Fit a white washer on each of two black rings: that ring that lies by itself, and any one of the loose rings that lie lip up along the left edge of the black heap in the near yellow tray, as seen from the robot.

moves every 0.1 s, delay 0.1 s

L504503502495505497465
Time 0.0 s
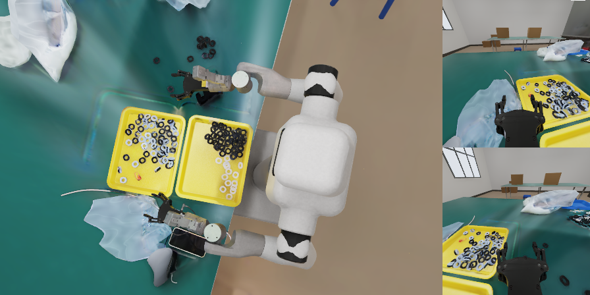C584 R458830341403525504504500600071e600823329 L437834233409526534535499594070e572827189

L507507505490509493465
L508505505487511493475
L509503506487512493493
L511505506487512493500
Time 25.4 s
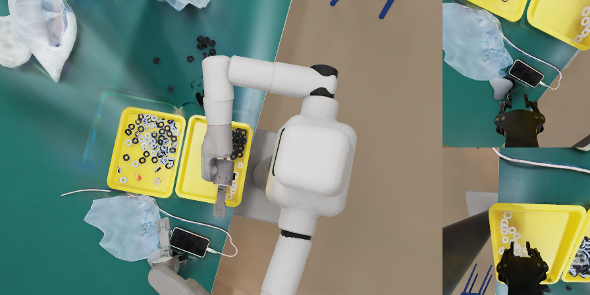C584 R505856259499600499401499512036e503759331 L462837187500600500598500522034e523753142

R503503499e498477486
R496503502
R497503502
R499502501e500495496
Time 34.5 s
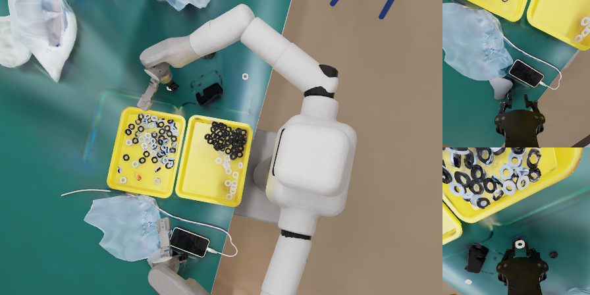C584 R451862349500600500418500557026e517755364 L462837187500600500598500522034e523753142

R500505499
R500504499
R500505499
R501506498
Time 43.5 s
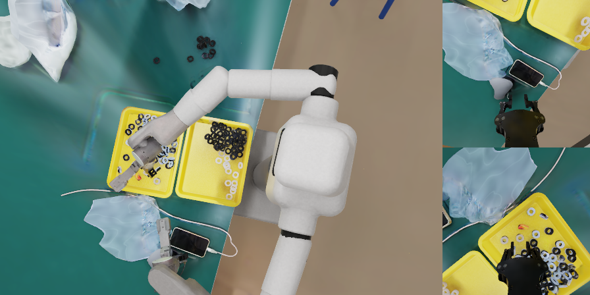C584 R430853264479596480433500574034e503767322 L462837187500600500598500522034e523753142

R498489500
hold
hold
hold
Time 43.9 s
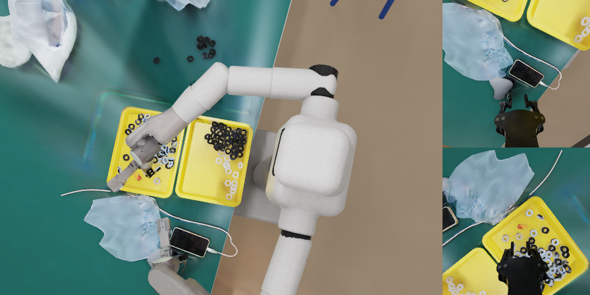C584 R430849263478595480433500574034e502764324 L462837187500600500598500522034e523753142

hold
hold
hold
hold
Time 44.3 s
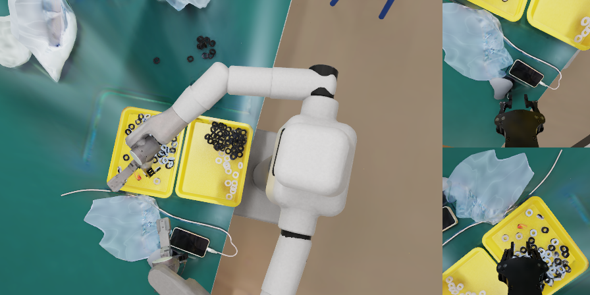C584 R430849264478595480433500574034e502764324 L462837187500600500598500522034e523753142

hold
hold
hold
hold
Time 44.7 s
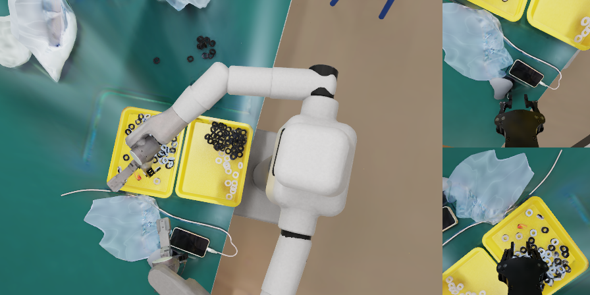C584 R430849264478595480433500574034e502764324 L462837187500600500598500522034e523753142

hold
hold
hold
hold
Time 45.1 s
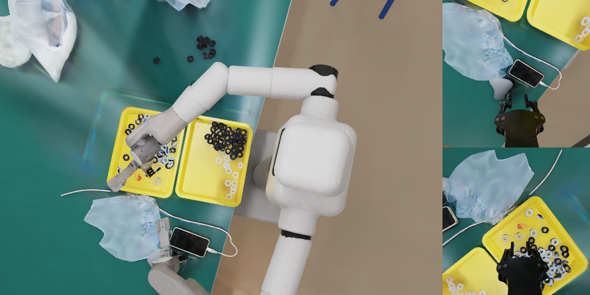C584 R430849264478595480433500574034e502764324 L462837187500600500598500522034e523753142

done
